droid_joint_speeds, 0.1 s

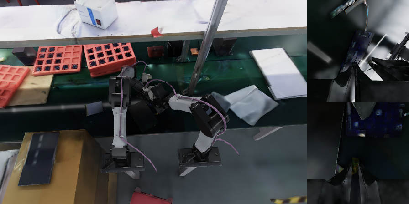R joints 35 97 50 -13 -3 -3, 288 7 19, 38 34 -86, 64 -77 -2, 11. L joints -7 141 106 -70 47 20, 362 46 14, -25 -71 -66, -22 -62 75, 0. Camera -173 44 943, 49 -2 -87, -6 -100 -1

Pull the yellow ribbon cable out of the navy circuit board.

[0.02, -0.02, -0.03, 0.01, 0.02, 0.05, 1.00, 0.01, 0.01, -0.01, 0.00, 0.04, 0.03, 1.00]
